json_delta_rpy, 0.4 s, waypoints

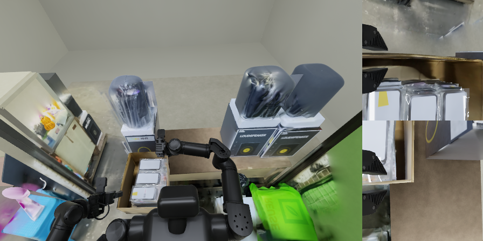R 463 89 335, 27 0 -96, 0 -100 0, 26. L 223 391 317, 42 0 -91, 0 -100 0, 31. Camera -73 -33 1329, 66 0 -75, -3 -100 -3

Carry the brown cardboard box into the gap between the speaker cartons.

{"right": {"position": {"x": 0.4, "y": -1.1, "z": -72.1}, "rotation": {"roll": 0.3, "pitch": -0.4, "yaw": 3.5}, "grip": 0.24}, "left": {"position": {"x": -0.1, "y": 11.2, "z": -79.5}, "rotation": {"roll": -1.2, "pitch": -0.1, "yaw": 0.6}, "grip": 0.28}}
